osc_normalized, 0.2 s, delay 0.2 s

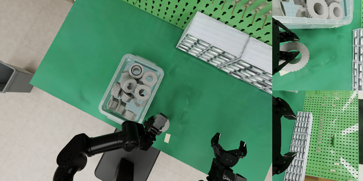R 618 -271 308, 99 12 2, 11 -99 10, 106. L 510 52 121, 45 -15 -88, -16 -98 9, 37. Camera 567 216 967, 7 3 -100, 43 -90 0

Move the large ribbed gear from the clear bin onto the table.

[0.000, 0.000, 0.000, 0.000, 0.000, 0.000, -1.00, -0.010, -0.028, -0.113, 0.000, 0.000, 0.000, 1.00]
